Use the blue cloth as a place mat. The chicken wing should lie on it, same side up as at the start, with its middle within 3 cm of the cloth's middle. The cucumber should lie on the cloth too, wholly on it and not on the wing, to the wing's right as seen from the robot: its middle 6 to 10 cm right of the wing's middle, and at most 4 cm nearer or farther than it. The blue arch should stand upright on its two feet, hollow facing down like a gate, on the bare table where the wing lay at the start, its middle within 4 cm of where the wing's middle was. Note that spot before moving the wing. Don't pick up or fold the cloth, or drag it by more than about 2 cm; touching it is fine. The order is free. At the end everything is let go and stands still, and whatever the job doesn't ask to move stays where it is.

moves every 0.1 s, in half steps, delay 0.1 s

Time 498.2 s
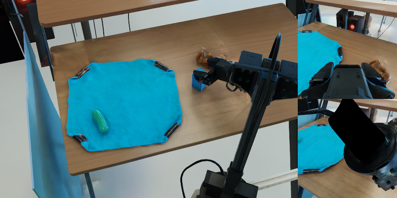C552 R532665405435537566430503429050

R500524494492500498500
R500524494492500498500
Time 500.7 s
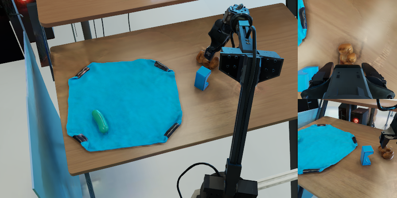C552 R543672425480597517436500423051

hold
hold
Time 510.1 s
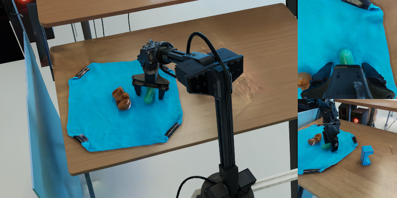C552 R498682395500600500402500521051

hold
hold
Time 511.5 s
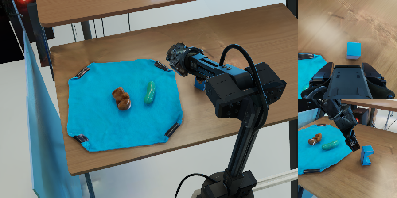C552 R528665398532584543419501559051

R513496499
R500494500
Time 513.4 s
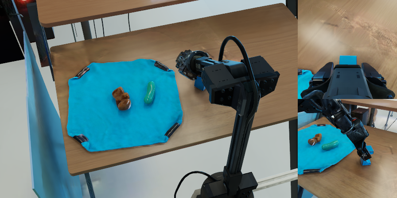C552 R534672403535581546421500561051

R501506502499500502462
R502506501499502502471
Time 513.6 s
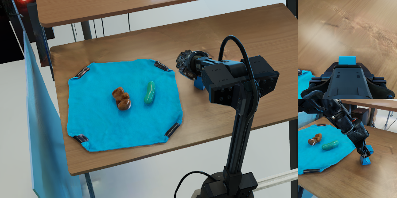C552 R534672404535581547420499560030

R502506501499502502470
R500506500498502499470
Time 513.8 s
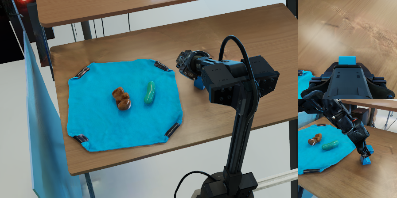C552 R534672404535581547420499560030

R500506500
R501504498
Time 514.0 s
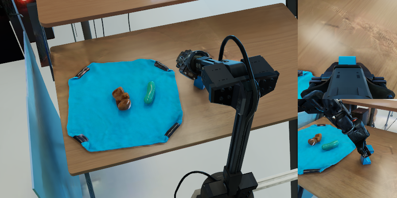C552 R534672404535581547420499561030

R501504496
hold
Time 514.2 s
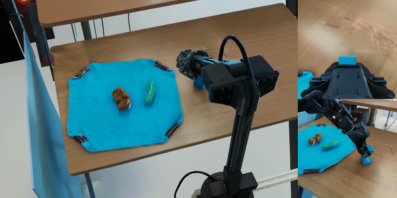C552 R534672404535581547421499561030

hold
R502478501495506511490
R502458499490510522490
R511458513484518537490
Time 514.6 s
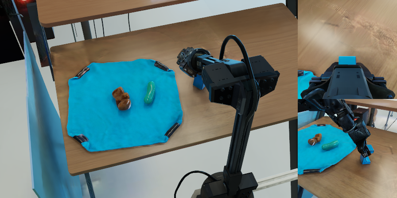C552 R534672404532585542422498562030

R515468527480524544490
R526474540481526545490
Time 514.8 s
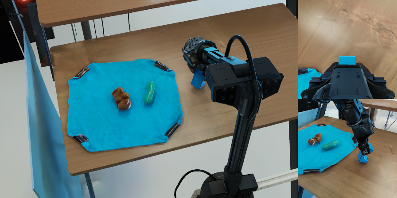C552 R533669405521592533427492568030

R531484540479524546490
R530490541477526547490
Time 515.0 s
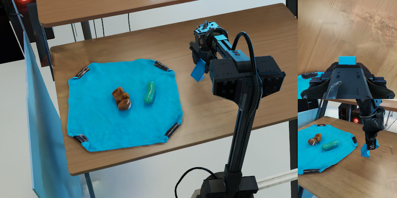C552 R534667407511596527433487573030

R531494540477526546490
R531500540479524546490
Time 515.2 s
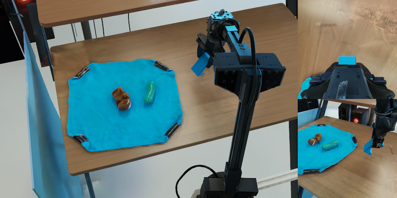C552 R537666412492598516445483582030

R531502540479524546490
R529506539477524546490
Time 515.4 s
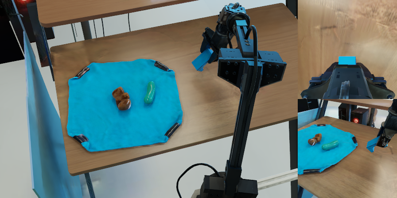C552 R538666416476597509456481588030

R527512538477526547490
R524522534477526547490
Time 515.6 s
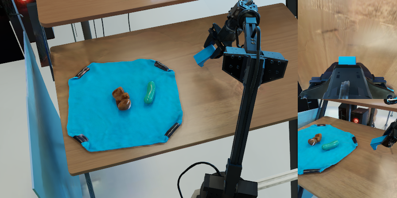C552 R540666419460592503466482592030

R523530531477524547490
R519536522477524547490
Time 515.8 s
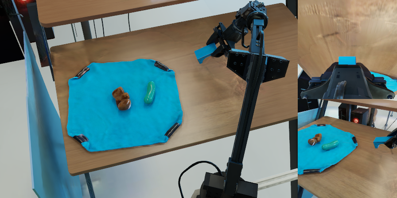C552 R541668422448586500475484596030

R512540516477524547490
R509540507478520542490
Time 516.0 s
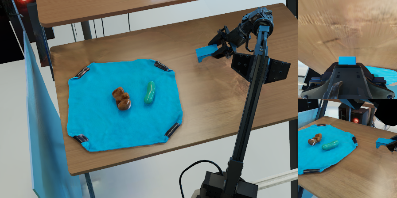C552 R543672425431572498488491599030

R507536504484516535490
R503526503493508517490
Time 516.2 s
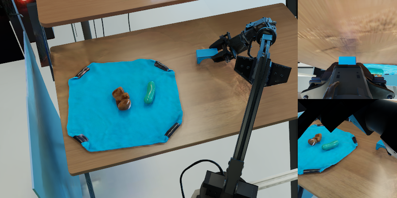C552 R543675426423564498495496600030

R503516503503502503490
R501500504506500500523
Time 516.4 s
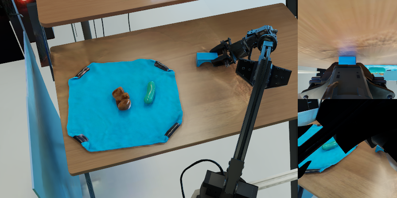C552 R544679425418558498499501600030

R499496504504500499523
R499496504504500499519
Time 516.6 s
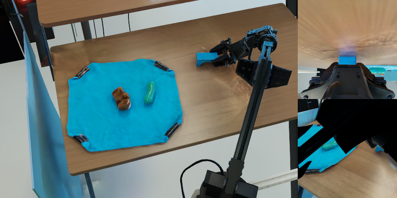C552 R544680426418558499499500600040

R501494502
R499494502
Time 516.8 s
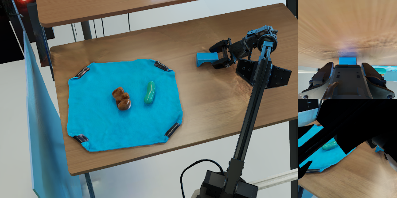C552 R544680426418558499499500600051

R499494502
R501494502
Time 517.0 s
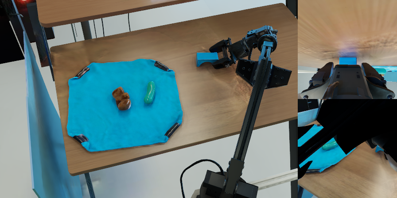C552 R544680426418558499499499600051

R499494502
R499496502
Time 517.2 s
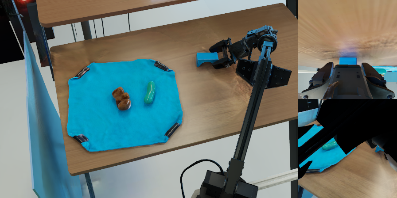C552 R544680426418558499499499600051

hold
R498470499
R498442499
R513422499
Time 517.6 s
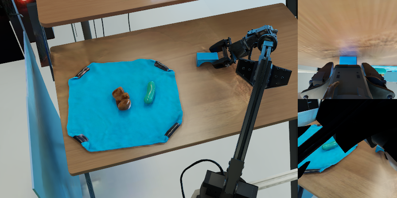C552 R544678426418558500499499600051

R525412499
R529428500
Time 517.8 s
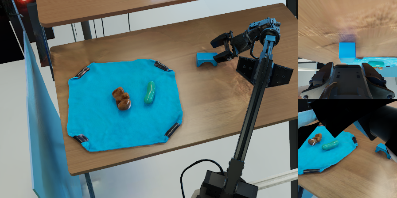C552 R544671426418557499498500600051

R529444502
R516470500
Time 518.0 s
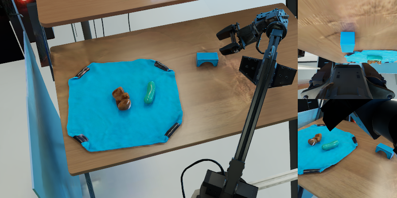C552 R547665426418558499498499600051

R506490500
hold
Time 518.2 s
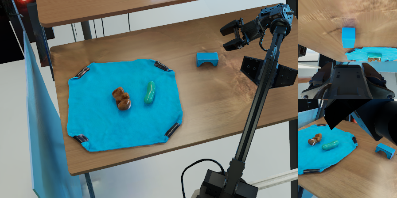C552 R549661426418558500499498600051

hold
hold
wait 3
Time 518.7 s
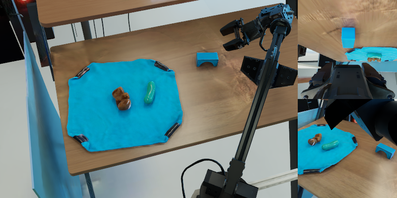C552 R549661426418558500499498600051

hold
hold
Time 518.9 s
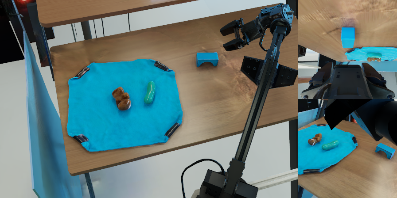C552 R549661426418558500499498600051

hold
hold
